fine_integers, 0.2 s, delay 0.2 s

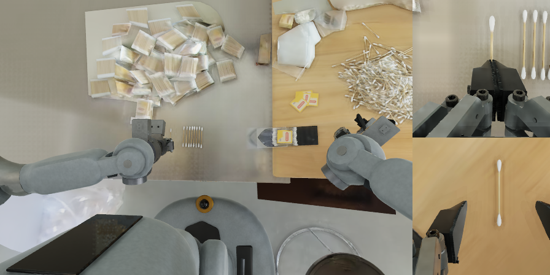R 329 -479 48, 30 -32 -90, -72 -69 0, 61. L 345 83 -5, 36 0 -93, 0 -100 0, 4. Camera 156 -196 850, 22 17 -96, 4 -99 -17
32852,-47930,4846,26668,-11446,6113,6133,34453,8267,-476,-30845,30,-5789,363

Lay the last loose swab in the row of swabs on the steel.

33546,-48752,2811,26632,-11431,6144,1179,35761,6194,-1828,-30842,-5,-5784,0
